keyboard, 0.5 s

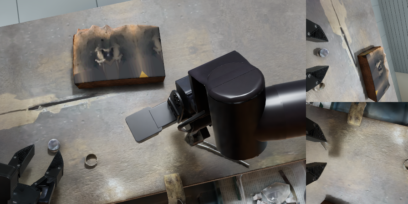R 67 904 207, -5 100 -1, -43 -1 90, 41. L -220 902 148, 18 64 75, 97 0 -23, 49. Camera 971, 0 96 28, 100 0 0

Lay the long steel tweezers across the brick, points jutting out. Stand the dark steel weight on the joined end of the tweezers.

R> d44 f7 s20 e34 j1 x1
